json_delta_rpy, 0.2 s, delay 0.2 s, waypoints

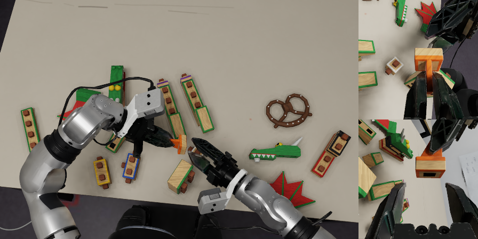R 268 -47 182, 58 80 -16, 39 -10 91, 45. L 273 6 198, -14 -80 -58, -92 -12 38, 6. Camera 99 -30 919, 30 3 -95, 9 -100 0

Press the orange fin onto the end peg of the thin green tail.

{"right": {"position": {"x": -22.3, "y": -6.9, "z": 3.8}, "rotation": {"roll": -16.6, "pitch": -10.3, "yaw": 17.3}, "grip": 0.56}, "left": {"position": {"x": -8.5, "y": 61.3, "z": -22.0}, "rotation": {"roll": 13.7, "pitch": -11.7, "yaw": -13.1}, "grip": 0.00}}
